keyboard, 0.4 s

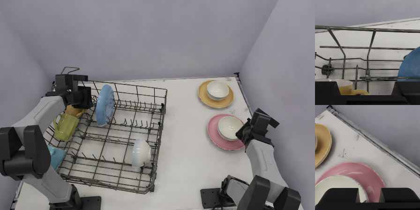R 386 782 373, 35 72 60, 74 18 -65, 5. L -339 742 515, 15 76 63, 99 -7 -15, 29. Camera 844, 0 82 57, 100 0 0

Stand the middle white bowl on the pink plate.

R> x5 L> a1 f1 x2
